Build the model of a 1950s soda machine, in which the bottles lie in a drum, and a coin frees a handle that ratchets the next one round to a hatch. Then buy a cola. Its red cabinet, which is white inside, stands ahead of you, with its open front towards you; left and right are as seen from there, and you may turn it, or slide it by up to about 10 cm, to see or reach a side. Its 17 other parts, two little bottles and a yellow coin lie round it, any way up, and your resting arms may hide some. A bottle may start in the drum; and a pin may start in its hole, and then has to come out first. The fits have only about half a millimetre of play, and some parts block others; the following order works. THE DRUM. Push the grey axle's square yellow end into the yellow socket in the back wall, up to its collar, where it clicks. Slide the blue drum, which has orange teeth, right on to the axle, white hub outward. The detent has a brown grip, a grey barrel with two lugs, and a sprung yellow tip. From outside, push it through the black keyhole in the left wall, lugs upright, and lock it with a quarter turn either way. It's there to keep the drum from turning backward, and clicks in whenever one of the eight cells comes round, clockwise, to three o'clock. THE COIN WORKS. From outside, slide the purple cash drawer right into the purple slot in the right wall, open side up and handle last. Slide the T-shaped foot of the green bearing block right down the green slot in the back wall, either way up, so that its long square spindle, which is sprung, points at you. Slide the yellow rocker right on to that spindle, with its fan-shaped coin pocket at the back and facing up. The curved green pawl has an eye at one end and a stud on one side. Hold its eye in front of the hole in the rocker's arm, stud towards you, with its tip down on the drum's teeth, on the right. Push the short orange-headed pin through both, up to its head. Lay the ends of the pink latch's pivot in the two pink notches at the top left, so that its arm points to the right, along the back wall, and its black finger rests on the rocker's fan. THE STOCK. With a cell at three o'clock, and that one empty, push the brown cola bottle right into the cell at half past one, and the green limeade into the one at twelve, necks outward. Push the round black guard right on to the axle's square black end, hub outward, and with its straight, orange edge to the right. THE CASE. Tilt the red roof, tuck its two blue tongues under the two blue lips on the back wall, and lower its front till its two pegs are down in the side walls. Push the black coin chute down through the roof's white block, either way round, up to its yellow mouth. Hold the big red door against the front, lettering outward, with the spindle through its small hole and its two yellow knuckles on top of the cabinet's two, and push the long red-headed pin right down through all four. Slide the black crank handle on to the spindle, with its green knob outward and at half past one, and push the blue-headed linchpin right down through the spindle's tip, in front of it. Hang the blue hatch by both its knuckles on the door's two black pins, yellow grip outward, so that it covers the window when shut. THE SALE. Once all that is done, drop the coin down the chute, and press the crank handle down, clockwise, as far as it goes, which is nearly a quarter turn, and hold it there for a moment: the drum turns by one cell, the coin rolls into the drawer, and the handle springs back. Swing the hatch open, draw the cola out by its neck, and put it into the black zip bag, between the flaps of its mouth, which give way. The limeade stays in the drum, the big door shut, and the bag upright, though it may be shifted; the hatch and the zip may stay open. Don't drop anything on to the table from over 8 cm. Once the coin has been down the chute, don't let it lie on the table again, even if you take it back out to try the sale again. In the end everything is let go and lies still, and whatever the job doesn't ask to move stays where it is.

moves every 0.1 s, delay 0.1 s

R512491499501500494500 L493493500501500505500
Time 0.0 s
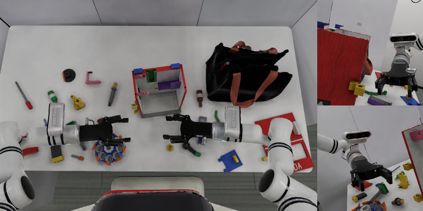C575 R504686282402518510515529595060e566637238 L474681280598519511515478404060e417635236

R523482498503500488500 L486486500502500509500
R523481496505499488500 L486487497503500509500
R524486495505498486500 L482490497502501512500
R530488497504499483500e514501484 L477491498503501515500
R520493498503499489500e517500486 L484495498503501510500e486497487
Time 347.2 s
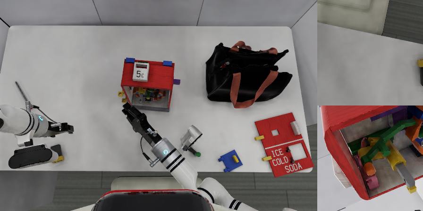C575 R473670295434502575478595477024e569641212 L421683278503600503402503480050e382581244

L475526493495496500500
L478525494495496500500
L487517494496497499500
L491514495497497499500
L490514496497497500500
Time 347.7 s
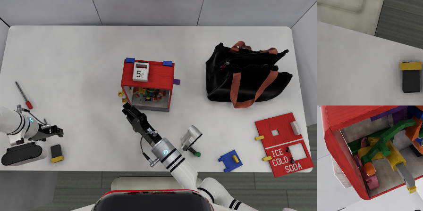C575 R473670295434502575478595477024e569641212 L409694277502600497403501475050e381586241

L489513496497498500500
L493511496
L495509496498498499500
L496508496
L497506497
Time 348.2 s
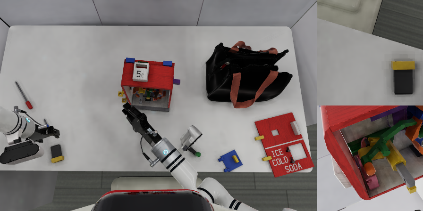C575 R473670295434502575478595477024e569641212 L404699276502600495404500472050e381589241

L497505496
L497505497498499500500
L497506497
L499505497
L500503497
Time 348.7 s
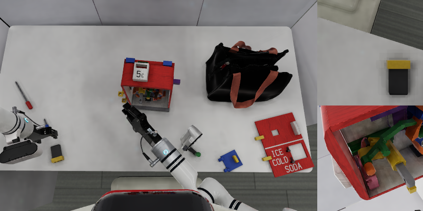C575 R473670295434502575478595477024e569641212 L402702276502600493404500471050e382591241

L501502497
L502501497
L502501498
L501501498
L502501498
L501500498
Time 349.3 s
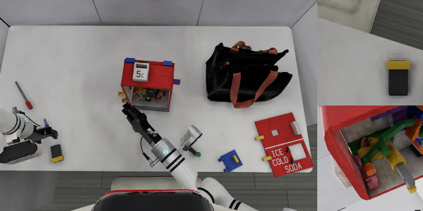C575 R473670295434502575478595477024e569641212 L402702276502600493404500471050e382591241

hold
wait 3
L503508489
L506515480
L504517478
L502509490
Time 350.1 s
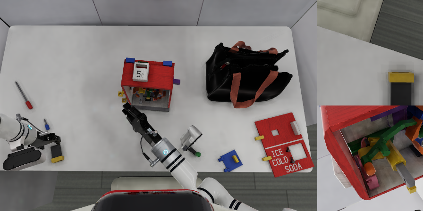C575 R473670295434502575478595477024e569641212 L404706270503600492404500470050e381592239

L501509493500500500500
L502510494
L502511491
L501509494
L501507495
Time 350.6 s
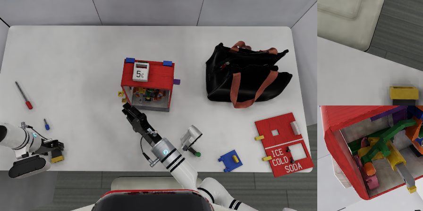C575 R473670295434502575478595477024e569641212 L405710266503600492405500470050e381595237

L500504498
L500504499
L499506500
L499507500
L499507501
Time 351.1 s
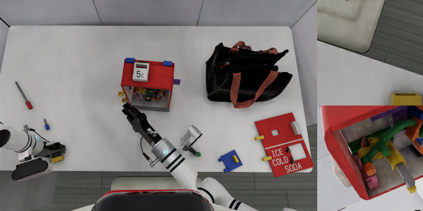C575 R473670295434502575478595477024e569641212 L406713264503600492405500470050e381597236

L500505501
L499503500500500501460
L499501501500500501460
L498501501500500501463
L498500502500500500469
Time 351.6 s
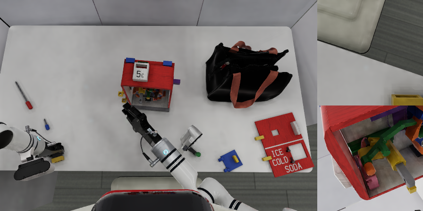C575 R473670295434502575478595477024e569641212 L406714264503600492405500470031e382598236

L499500501501500500469
L499500501501500501469
hold
hold
hold
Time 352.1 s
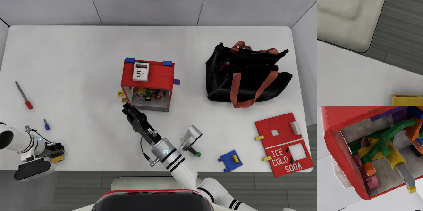C575 R473670295434502575478595477024e570640212 L406714264502600492405500470031e382598236

hold
R503498503502499501500 L499495500
R505497506503497502500 L500489499
R506497507504497502500 L514486502501494499490
R506497506504497502500 L528486506502489499490
R503498504503497501500 L525490506502493499490
R506498505502496502500 L526493506503493499490
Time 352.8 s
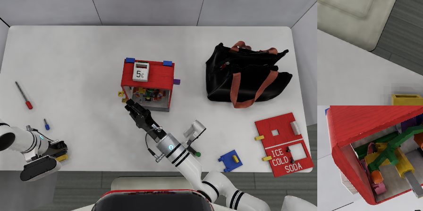C575 R476668298431496572475595481024e572640219 L412710265503600494408501461031e381597237

R510497506501494503500 L531494507503489499490
R510498506502495501500 L531495506503492498490
R509498505502496501506 L530496507503492498490
R508498504501495502506 L533496507502489498490
R509498505502495502500 L536496507503490498490
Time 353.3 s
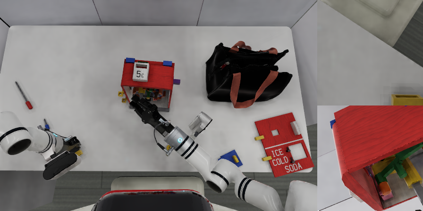C575 R480667301425492566472594480027e576637227 L425707268505600499417504444031e384601240

R510498504501495501500 L535496506503490498490
R510499503500495501500 L537496507503489498490
R510499503499496501500e506496505 L535496507503490498490
R508500501499496501505e506496502 L536496507502490497490
R509501501498496500505 L537496507502488497490
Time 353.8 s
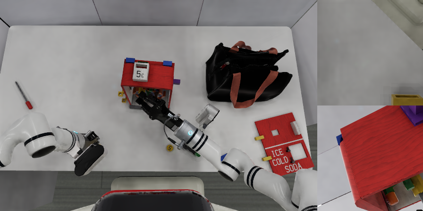C575 R484666302421489560470593477030e580634233 L442706271507600505431508428031e391609244

R509502501498496500500 L535496507503490497490
R510501500497495500500 L536496505503490497490
R511502498495494500500 L537495507502488497490
R512502499495495499500 L536495506502490496490e522512511
R511501498495496499507e513492500 L535495506502490496490
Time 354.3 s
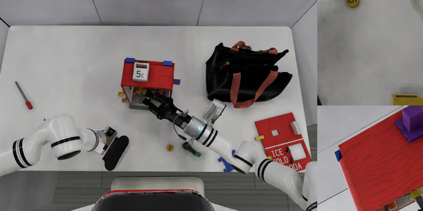C575 R490667302416493554472590468033e584630237 L459704274510599511450514415031e401618248

R511502497494496499507e514492498 L536496506502489497490
R511504497494496498505 L536496506502490496490
R511505496493496498505 L536495506502490496490
R510505495492496498500 L536495506502488496490
R510505495493497497500 L536495505502490496490
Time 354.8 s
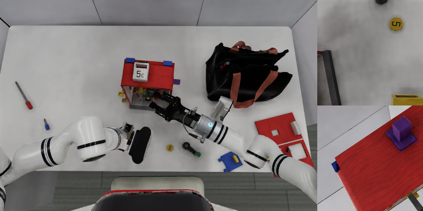C575 R495668300412500548476586455042e591625238 L475703278512598516470519407031e414624252

R510504495492497497500e514489497 L535495505502490496490
R510505494490497497500e514489496 L537495506502488496490
R509506494492498496500 L535495505502489496490
R510508491490498496507 L521496502501495497490e514495510
R511509488487498495507 L507498500e501490512
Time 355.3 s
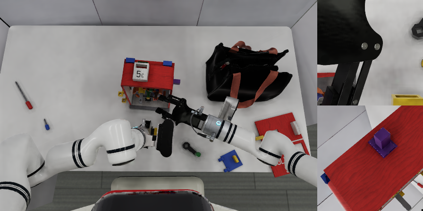C575 R499671297410512542482578440044e597619239 L491701281515596522490524403031e427628253

R512510487485499494508
R511510486484499494500
R510511484483500493500 L501500498
R509511484483501492500e512481499 L501500498e499493507
R506511483483501493500e510485497 Le499492509
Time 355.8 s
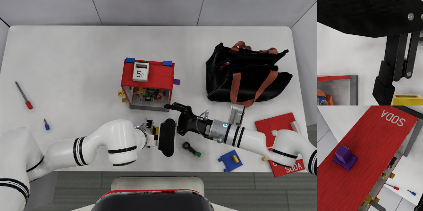C575 R504676289412532535490559420053e604608241 L492701281515596523490524404031e428626256

R505512483486502493500
R503511483487502493500
R500509484487503494500
R500506491492502496500
R499505492494501497500 Le499492508
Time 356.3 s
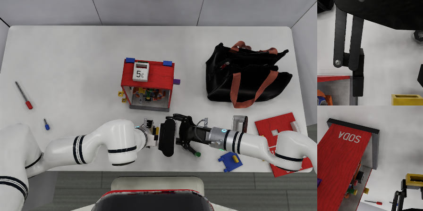C575 R505681281417549528492538408053e607602242 L492700281515596523490524404031e427624258

R499505492494502497500 Le499491509
R498504491494502498500
R499504493495502498500
R499504494495501498500
R499502496496501498500
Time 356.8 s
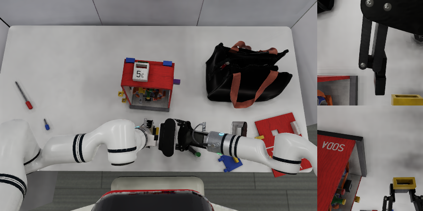C575 R504683278420555525490529405053e607600243 L492700281515596523490524404031e427622260

R499502496497501498500
R499503495497501498500 Le500493507
R498502496497501499500 Le500492507
R498501498
hold
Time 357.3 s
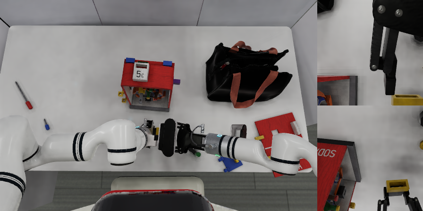C575 R504684276423559523489524404053e606600244 L492700281515596523490524404031e427621261

hold
hold
hold
hold
hold
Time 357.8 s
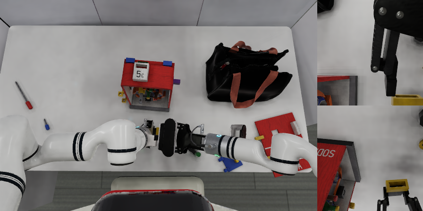C575 R504685276423559523489524404053e606600244 L492700281515596523490524404031e427621261

hold
R500514504
R500525507
R500525507
R496518505
R496516504501499501500
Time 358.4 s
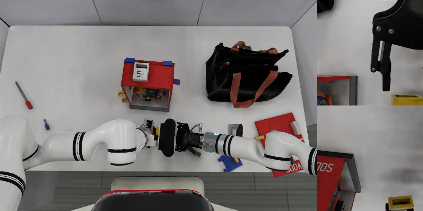C575 R504693278423559523489524403053e603605246 L492700281515596523490524404031e427620262

R496514503
R495510503
R493506502
R494505502
R495505502
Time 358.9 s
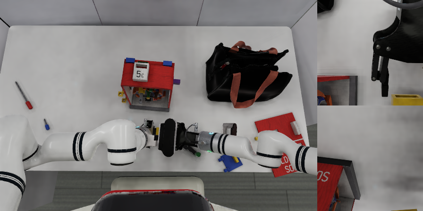C575 R502698279422558523490524404053e599609247 L492700281515596523490524404031e427620262

R497504502e498507496
R496503501e498507495
R497505502
R497504502
R498502502500500500460
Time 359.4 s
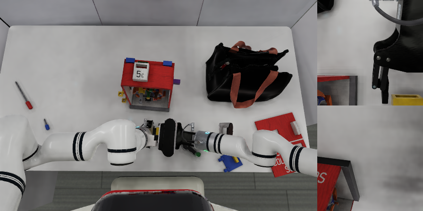C575 R499700280422558523490524403053e598612247 L492700281515596523490524404031e427620262

R500501501500500500460
R501501501500500500460
R501500501500500500464
R501500501500500500464
R501500500500500500464
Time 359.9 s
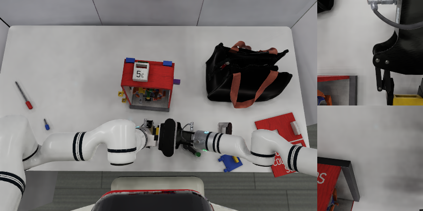C575 R499700280422558523490524403038e597613247 L492700281515596522490524403031e427620262

hold
hold
hold
hold
L500500500500500500514
L500500500500500500512
L500500500500500500510
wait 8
L496485499500498498500
L493471497499497496500
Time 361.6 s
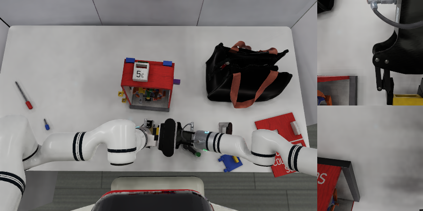C575 R499700280422558523490524403038e597612247 L492699280516596523490524403042e426620262

L490466498499496495500
L491479499500497497500
L491485503499495494500
L490484506498492490500
L486482511498489487500
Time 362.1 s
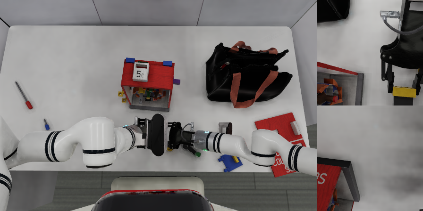C575 R499700280422558523490524403038e597612247 L489687280524594523499524403042e417617261

L485482510497488486500
L484482510496488486500
L485483510496489486500
R499486504504499497490e506492499 L486485509496490487500
R498471507507497494490e510482504 L487486508496491488500
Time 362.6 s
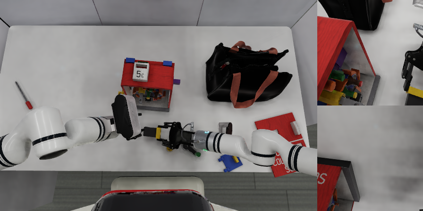C575 R499700280422558523490524403038e597612247 L484678285541588524520517404042e400615250

R498469508507497494490 L490489506496492490500
R500471510507497493490 L491490506496493491500
R499468510508496492490 L492489506496494491500
R497463511509496492490 L491489507496493491500
R499477507506498494490 L493493504497495494500
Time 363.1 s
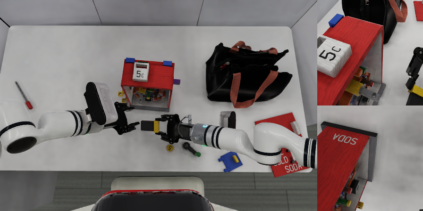C575 R498684284428564526500538407038e600601252 L479670289555580525535505406042e390613239

R499477507506497494490e496475516 L493493504496495493500e491493490
R499471509507496492490e492465521 L493489506495495491500
R496462512510494491490 L490487509495493490500
R498464511509495491490 L491486508495493489500
R497464512509494490490 L490487507494493489500
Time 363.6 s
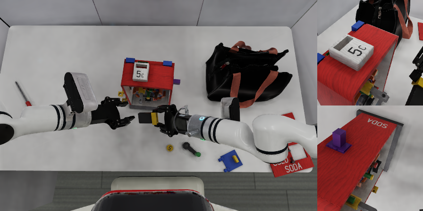C575 R497671288434569530509547412038e598588260 L476666291563573524542494409042e387610234

R497467512509495491490 L491488507494494490500
R497467512509495490490e482460509 L493491505496496493500
R498466512509494489490e480456506 L495494503497497495500
R497471510507495492490 L497496502498498497500
R497471512508494490490 L498498501
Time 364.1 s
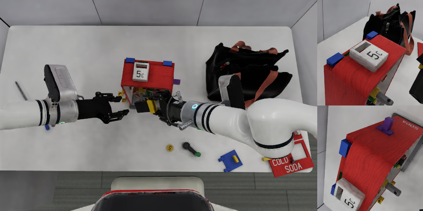C575 R495653293444575535528557423038e588564267 L472660294572565525547480414042e385610229

R497469513508493487490
R495473512507495492490e486476497
R495476511507495492490e490487497
R499479512507495488490
R494473516508492486490
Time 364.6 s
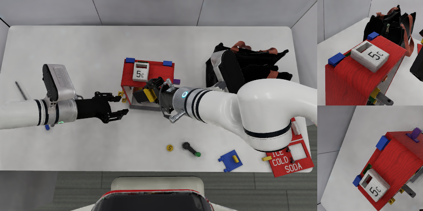C575 R494641298454580539547558434038e578549265 L472660294572565525547480414042e385610229

R494475516508491486490
R495480515507493486490e479494504
R495485514507492485490e478501507
R495491513505491485490
R495494513505491485490
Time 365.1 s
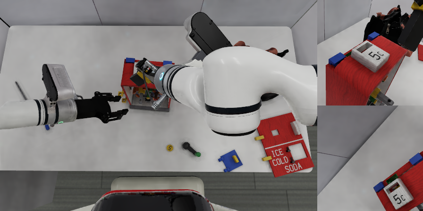C575 R492631307470584544572551452038e566542265 L472660294572565525548479414042e385610229

R494497512505491485490
R495500512504491484490
R495504513503491484490
R495506513503491484490e470513508
R495509512503491484490e470516508
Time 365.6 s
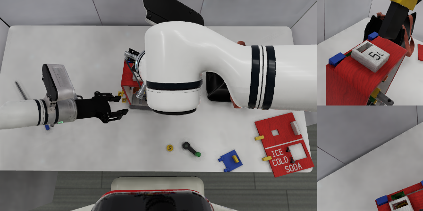C575 R489630314486587547590531470038e551543267 L472660294572565525548479414042e385610229

R495510511502491486490
R497507506501494491490
R498505505501496492490
R498505506501496492490
R497506505500496493490
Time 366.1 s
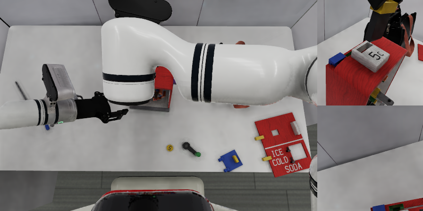C575 R487633319497587549598513483038e540548269 L472660294572565525548479414042e385610229

R499505504500497494490
R499504504500497495490e490511503
R499504503500497495490e491512503
R499505504500498495490
R499505503500498495490
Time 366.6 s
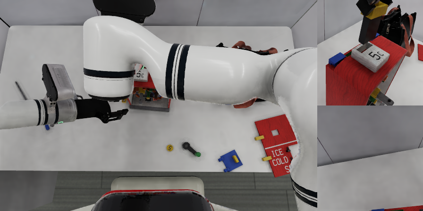C575 R487635321503587549599504488038e535552270 L472660294572565525548479414042e385610229

R499502501500498497490
hold
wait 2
R501502499
R501504498
R500506499
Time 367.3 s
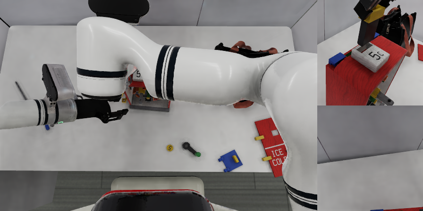C575 R487636322505587549600500490037e532553270 L472660294572565525548479414042e385610229

R499507500
R499506500
R500505500
R500504500
R500504499
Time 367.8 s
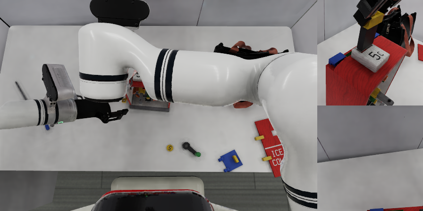C575 R487639322505587549600500490037e532555270 L472660294572565525548479414042e385610229

R499505499500500500509
R500507499
R500508500e502509504
R500508500e502510504
R500508499
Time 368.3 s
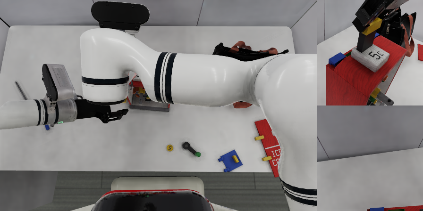C575 R486641322505587550600500490038e532556271 L472660294572565525548479414042e385610229

R500507499
R500507499
R500508499
R500508499
R500508499
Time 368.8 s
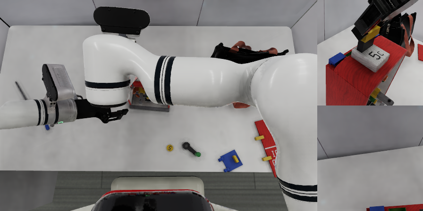C575 R487644322505587550600500490038e532559272 L472660294572565525548479414042e385610229

R500508500
R500508500
R500508499
R500508499
R500506499
